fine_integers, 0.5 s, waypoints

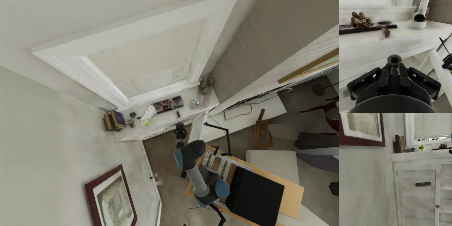R 454 -348 -52, 27 -82 -51, -95 -31 1, 25. Camera 513 -188 1393, 7 -17 -98, -92 -38 0
45372,-34829,-5168,18769,-13556,10642,2465

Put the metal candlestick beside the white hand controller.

43777,-38634,9158,19526,-12810,11197,0
